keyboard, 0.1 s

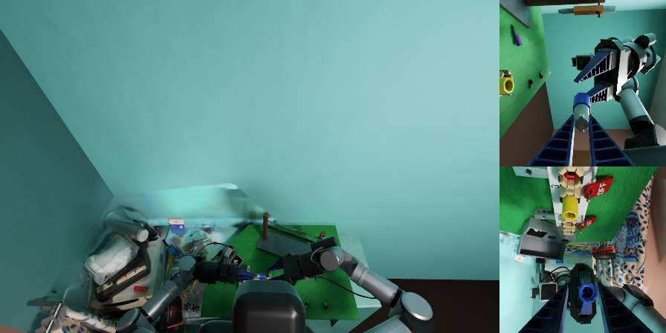R 65 1026 380, -76 65 1, -1 1 -100, 35. L 2 1021 377, 100 3 -3, 3 -100 -2, 18. Camera 1267, -1 71 71, 100 2 0

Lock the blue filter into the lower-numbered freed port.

R> d1 r2 s1 i3 q2 j3 L> a1 r1 w1 x18
